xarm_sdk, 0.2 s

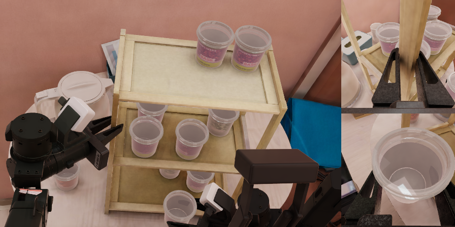R 162 34 141, 48 80 -37, 86 -52 0, 56. L 255 169 329, 60 -79 -13, -80 -60 -1, 20. Camera -250 218 954, 64 -19 -75, -14 -98 13
right.set_servo_cartesian([162.2, 34.2, 141.1, -179.7, -68.4, 58.7])
right.set_gripper_position(480)
left.set_servo_cartesian([254.7, 168.9, 328.9, -174.8, -82.4, -58.3])
left.set_gripper_position(170)

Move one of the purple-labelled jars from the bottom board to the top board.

right.set_servo_cartesian([153.1, 3.1, 192.4, -179.3, -68.6, 59.5])
right.set_gripper_position(418)
left.set_servo_cartesian([254.7, 168.9, 329.0, -175.0, -82.4, -58.1])
left.set_gripper_position(99)
